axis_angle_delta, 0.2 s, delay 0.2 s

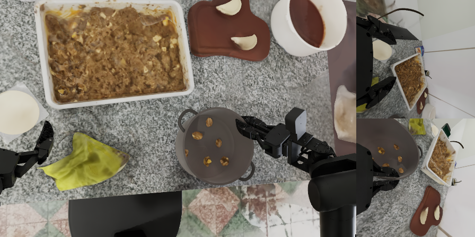R 366 -240 95, 45 42 -79, 59 -80 -9, 7. L 375 338 197, 79 -21 -57, -24 -97 2, 105. Camera 302 204 852, 9 -31 -95, -3 -95 31

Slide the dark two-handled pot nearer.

right position: 1.3 7.1 0.2; rotation: -0.01 -0.01 1.00 15.7; gripper: 0.0
